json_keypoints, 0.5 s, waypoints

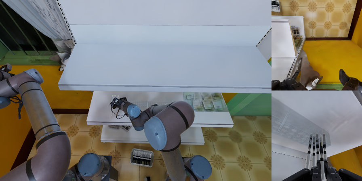R 466 222 685, 60 53 -60, -65 76 3, 10. L 387 683 992, 48 1 -88, 1 100 2, 88. Camera -109 29 1656, 57 3 -82, 2 -100 -2
{"right": {"points": [394.2, 158.3, 756.9, 475.9, 210.3, 684.4, 456.3, 233.4, 685.3]}, "left": {"points": [329.8, 681.6, 1097.2, 387.6, 736.6, 992.6, 386.6, 629.0, 990.9]}}

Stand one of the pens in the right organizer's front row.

{"right": {"points": [391.3, 74.1, 814.6, 468.1, 130.2, 740.7, 454.7, 145.6, 741.3]}}
